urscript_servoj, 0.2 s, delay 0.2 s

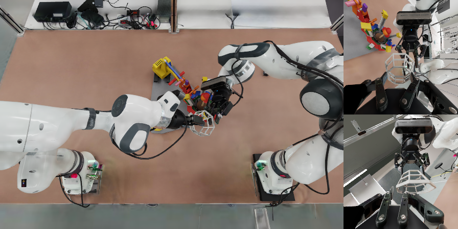R joints 33 18 -4 -129 65 58 -104, 146 -151 349, -90 36 24, 10 70 -70, 27. L joints -87 -9 4 -140 -45 177 -34, 131 -77 348, 7 -72 -70, -9 -70 71, 69. Camera -83 20 1058, 34 0 -94, 0 -100 0
servoj([0.5810, 0.3070, -0.0659, -2.2460, 1.1348, 1.0060, -1.8238]) # right
rq_move(174) # right
servoj([-1.5223, -0.1527, 0.0690, -2.4483, -0.7884, 3.0912, -0.6012]) # left
rq_move(47) # left

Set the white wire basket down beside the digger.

servoj([0.5823, 0.3102, -0.0665, -2.2449, 1.1445, 1.0035, -1.8119]) # right
rq_move(172) # right
rq_move(169) # left
